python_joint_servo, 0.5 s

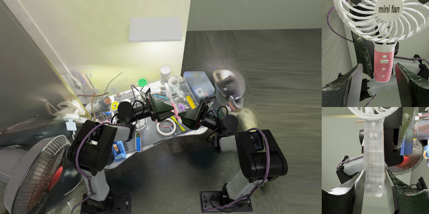R joints 4 103 27 88 -60 107, 311 -66 191, 43 90 11, -4 15 -99, 30. L joints -18 112 45 76 55 -98, 342 -26 184, 29 -95 8, -1 9 100, 48. Camera -11 14 860, 48 0 -88, -2 -100 -1
right.servo_j([0.067, 1.797, 0.479, 1.541, -1.048, 1.866])
right.gripper.move(0.030)
left.servo_j([-0.314, 1.960, 0.780, 1.320, 0.954, -1.703])
left.gripper.move(0.048)

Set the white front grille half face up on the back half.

right.servo_j([0.066, 1.800, 0.480, 1.558, -1.051, 1.865])
right.gripper.move(0.000)
left.servo_j([-0.330, 1.961, 0.809, 1.304, 0.937, -1.699])
left.gripper.move(0.000)
